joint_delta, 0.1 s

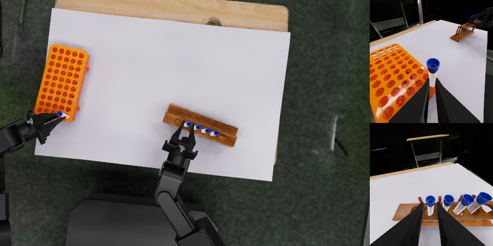R joints -16 7 37 -93 -9 -51 32, 512 -129 101, 92 -18 -34, -22 -97 -8, 27. L joints 23 -33 -7 63 32 -64 -23, 494 270 72, 51 -74 -43, -81 -59 4, 11. Camera 469 -128 1507, 4 1 -100, 12 -99 0

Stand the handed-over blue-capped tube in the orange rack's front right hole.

R500500500500500500500501 L504504497493490497508494
